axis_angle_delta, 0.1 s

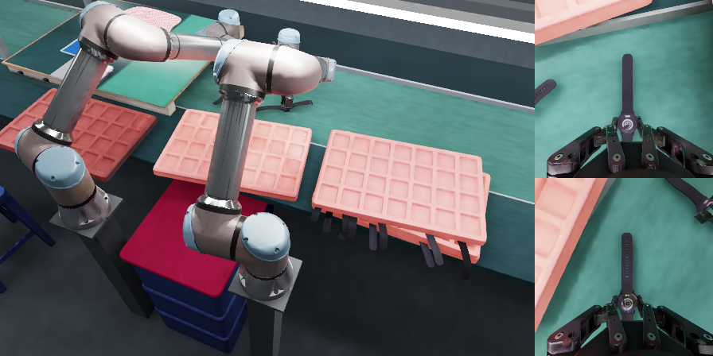R 730 -103 -2, 0 0 -100, 85 52 0, 42. L 769 144 1, 0 0 -100, 20 98 0, 42. Camera -467 -488 1028, 60 23 -76, 36 -93 0

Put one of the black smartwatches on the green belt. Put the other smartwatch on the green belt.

right rotation: -0.04 0.10 -0.99 0.1; gripper: 0.9
left position: 0.0 0.0 0.0; gripper: 0.8
